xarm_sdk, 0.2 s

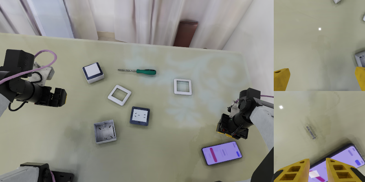R 255 -376 55, -2 1 -100, -31 -95 0, 24. L 266 319 201, 32 -1 -95, -1 -100 0, 94. Camera 10 -17 804, 47 3 -88, 11 -99 2
right.set_servo_cartesian([254.9, -375.6, 55.5, 179.9, 1.3, -18.3])
right.set_gripper_position(213)
left.set_servo_cartesian([266.1, 318.7, 201.0, 179.7, -18.5, -0.7])
left.set_gripper_position(844)

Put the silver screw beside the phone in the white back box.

right.set_servo_cartesian([283.0, -373.3, 47.1, 180.1, 0.3, 3.0])
right.set_gripper_position(206)
left.set_servo_cartesian([266.3, 318.4, 201.1, 179.7, -18.6, -0.8])
left.set_gripper_position(850)
